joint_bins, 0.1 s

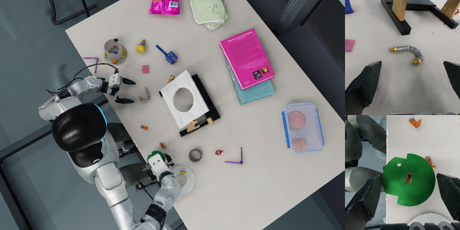R joints 13 -84 6 -27 33 -1 55, 156 -142 67, 2 71 -70, 100 -2 1, 70. L joints 24 28 16 -33 -30 27 -38, 217 161 38, 75 -55 -37, -51 -83 21, 83. Camera 157 -260 1229, 12 20 -97, 85 -53 0

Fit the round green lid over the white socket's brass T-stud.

128 129 128 129 129 127 129 178 128 128 128 128 128 128 128 255
